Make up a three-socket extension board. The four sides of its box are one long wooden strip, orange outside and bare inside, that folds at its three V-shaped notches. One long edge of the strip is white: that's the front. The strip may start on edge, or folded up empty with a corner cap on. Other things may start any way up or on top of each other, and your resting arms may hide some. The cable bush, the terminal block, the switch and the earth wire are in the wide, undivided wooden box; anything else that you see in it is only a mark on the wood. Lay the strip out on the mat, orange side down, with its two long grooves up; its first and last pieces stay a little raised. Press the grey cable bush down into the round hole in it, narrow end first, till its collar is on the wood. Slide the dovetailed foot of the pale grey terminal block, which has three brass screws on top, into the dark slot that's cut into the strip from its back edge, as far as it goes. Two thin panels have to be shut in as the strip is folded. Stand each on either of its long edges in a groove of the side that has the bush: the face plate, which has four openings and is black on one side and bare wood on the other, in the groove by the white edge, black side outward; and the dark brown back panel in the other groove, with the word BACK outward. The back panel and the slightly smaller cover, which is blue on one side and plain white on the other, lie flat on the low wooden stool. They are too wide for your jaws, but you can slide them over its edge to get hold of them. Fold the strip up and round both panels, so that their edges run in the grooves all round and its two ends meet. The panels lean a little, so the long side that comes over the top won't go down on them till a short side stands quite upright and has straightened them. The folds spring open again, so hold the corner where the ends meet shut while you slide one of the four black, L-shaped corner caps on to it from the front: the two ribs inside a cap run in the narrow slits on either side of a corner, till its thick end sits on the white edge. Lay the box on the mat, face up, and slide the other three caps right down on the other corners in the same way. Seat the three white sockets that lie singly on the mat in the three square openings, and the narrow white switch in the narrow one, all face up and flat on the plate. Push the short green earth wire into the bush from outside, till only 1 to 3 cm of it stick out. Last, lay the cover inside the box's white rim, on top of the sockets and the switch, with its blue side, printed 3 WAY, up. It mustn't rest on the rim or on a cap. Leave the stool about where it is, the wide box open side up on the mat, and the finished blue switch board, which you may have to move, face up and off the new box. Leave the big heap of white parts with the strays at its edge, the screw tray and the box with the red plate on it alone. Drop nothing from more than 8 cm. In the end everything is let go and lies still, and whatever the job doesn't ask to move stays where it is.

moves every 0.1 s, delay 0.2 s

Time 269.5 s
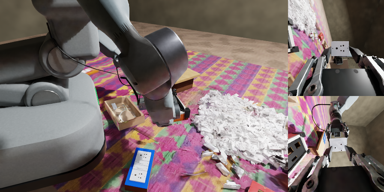C531 R515599466499494600484401494043e502534334 L515599467560494421483402494057e400549544

L502500501
R500500490 L501500501
R500501482
R501503479
R499503488
R499502491
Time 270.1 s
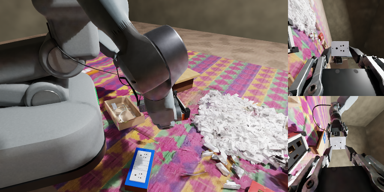C531 R516598462499494600484402494043e501532332 L516599467561494421483402494057e400549544

R498501491
R498502489
R499502491
R499502492
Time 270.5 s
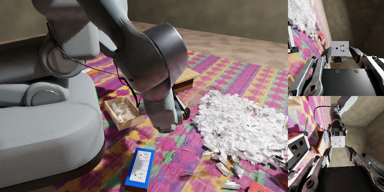C531 R516599458499494600484402494043e501531331 L516599467561494421483402494057e400549544

R499502492
R498502491
R498501493
R498501497
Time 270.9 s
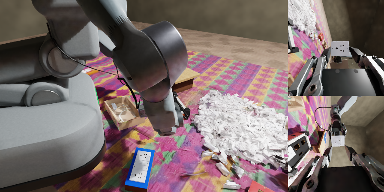C531 R516599454499494600484402494043e500530329 L516599467561494421483402494057e400549544

hold
hold
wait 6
R506505487497501500500 L502504501503502498490
R512511474493502500500 L504509502507505495490
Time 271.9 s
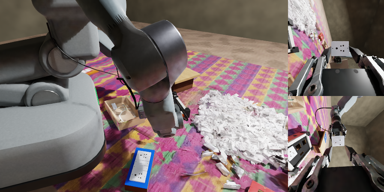C531 R516599453499495600484401494043e500529329 L516599467561494421483402494057e401549545

R517514467491502499500 L505512503508507494490
R513508479494501499500 L503509503506505496490
R514508480494502499500 L503510503506504496490
R515512474492502500500 L502512501507506495490
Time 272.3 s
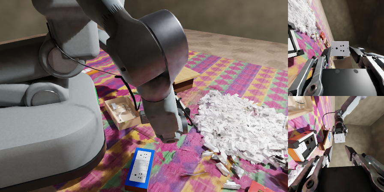C531 R519603444500503600484401503043e499525325 L517602468555497417476404487057e405549545

R518513467491502500500 L504513502508507495490
R514509478494502499500 L503509502506505496490
R514509478494502499500 L503509502506504496490
R515511474492502499500 L502512501507506495490
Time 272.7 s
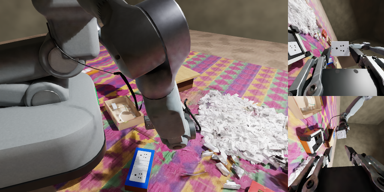C531 R525608433503514599484402514043e498519321 L519606470548502412467408479057e412550546

R519514467491502499500 L504511503508507494490
R514509477494501499500e494494494 L504509503506505496490
R514509477494502499500e494494494 L503509502506504496490
R516511472492503499500 L502512501507506495490
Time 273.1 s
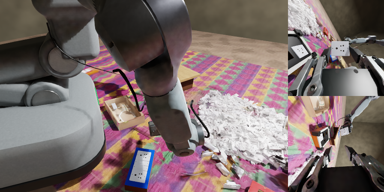C531 R529612424504522597485404523043e497515318 L520610471541508409459412474057e417550546

R518514467491502499500 L503512502508507495490
R514509477494501499500 L504509502506505496490
R515509477494502499500 L503508502506505496490
R515511472492502500500 L502512502507506495490
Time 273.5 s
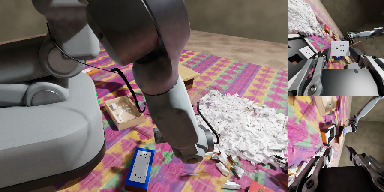C531 R534616412507532594485407533043e495512316 L522614472535514407450419469057e424549547

R519513466491502499500 L504512503508507494490
R515509477494502499500 L502509502506505496490
R514509477493502499500 L503508502506504496490
R515511472492502500500 L501512502508506495490
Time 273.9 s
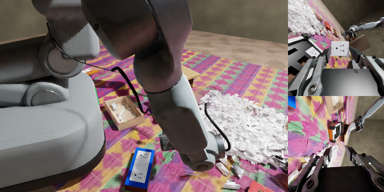C531 R539621401509542590486411543043e495509315 L524618473528521407442426466057e429549547

R520512466491502499500 L503512502508507495490
R515509476493502499500 L503508501505505496490
R509503489497501499500e496500498 L504512502508507495490
R503500498e496502499 L504519504512510492490
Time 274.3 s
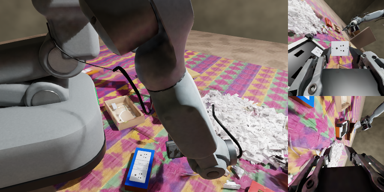C531 R543625392510550586487415551043e494508314 L525622474523528407435433463057e434548547

R503500500 L508518505513511490490
L506519506513511491490
L506519506513511491490
L507520505514510491490
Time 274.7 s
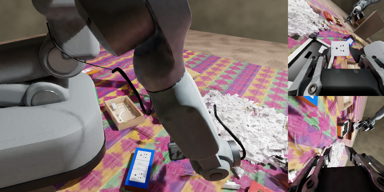C531 R544625391511551585486416552043e493508314 L527630476514543411421450464057e442546546

L507520505514511491490
L506519504513512490490
L507517504512510491490
L504516504510508494490
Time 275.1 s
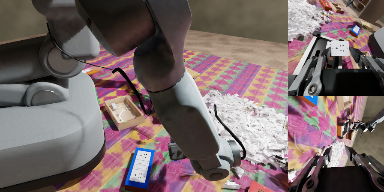C531 R545625391511551585486416552043e494508314 L530637478508557418411467468057e448545545

L503513502508507495490
L502508501505504497490
L500507501502502498490
L499508500502502499490
